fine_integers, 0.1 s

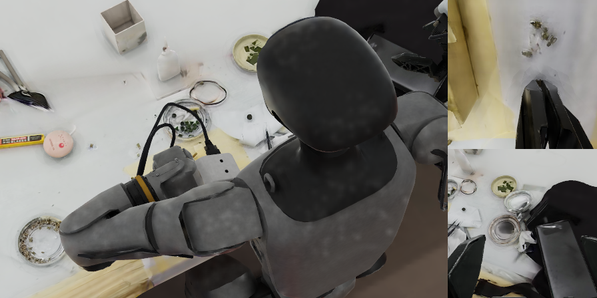R 162 -280 192, 74 32 -59, 35 -93 -6, 82. L 140 120 12, -2 -11 -99, -100 5 1, 3. Camera -257 262 1068, 40 -20 -89, -45 -89 0
16240,-28009,19170,-25875,-4285,-12923,8180,14038,11970,1238,21054,-22096,1059,267

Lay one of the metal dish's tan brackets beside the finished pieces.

16241,-28007,19182,-25875,-4294,-12928,8180,14045,11983,1246,21084,-22105,1102,1572
